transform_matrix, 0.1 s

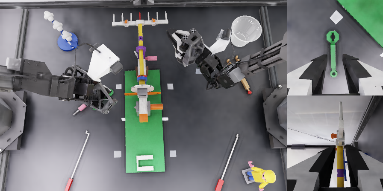R 242 -79 113, 75 66 -1, 0 -2 -100, 14. L 71 126 86, 27 -21 -94, -69 -72 -3, 20. Camera -156 -7 800, 29 1 -96, -1 -100 -1
right matrix: 0.657 0.003 0.754 0.242 -0.754 -0.022 0.657 -0.079 0.018 -1.000 -0.013 0.113; gripper: 0.014
left matrix: 0.674 -0.689 0.266 0.071 -0.655 -0.724 -0.214 0.126 0.340 -0.030 -0.940 0.086; gripper: 0.020

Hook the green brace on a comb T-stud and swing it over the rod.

right matrix: 0.656 0.001 0.755 0.242 -0.755 -0.022 0.656 -0.079 0.018 -1.000 -0.014 0.113; gripper: 0.015
left matrix: 0.700 -0.677 0.227 0.064 -0.650 -0.736 -0.189 0.139 0.295 -0.015 -0.955 0.071; gripper: 0.021
